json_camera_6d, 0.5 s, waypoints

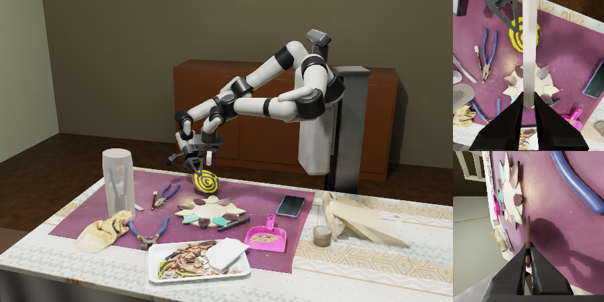R -110 95 1946, 38 80 -47, -29 58 76, 6. L -64 33 1756, -2 83 56, 100 2 1, 18. Camera 820, 0 -94 -34
{"right": {"position": [-0.110, 0.095, 1.946], "rotation": [-0.877, 0.152, -0.456, -0.294, 0.583, 0.758], "gripper": 0.006}, "left": {"position": [-0.064, 0.033, 1.756], "rotation": [0.000, -0.563, 0.827, 1.000, 0.020, 0.013], "gripper": 0.018}}

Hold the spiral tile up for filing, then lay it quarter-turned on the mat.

{"right": {"position": [-0.109, 0.104, 1.950], "rotation": [-0.877, 0.156, -0.454, -0.289, 0.584, 0.758], "gripper": 0.067}, "left": {"position": [-0.065, 0.033, 1.756], "rotation": [0.000, -0.563, 0.827, 1.000, 0.020, 0.013], "gripper": 0.005}}
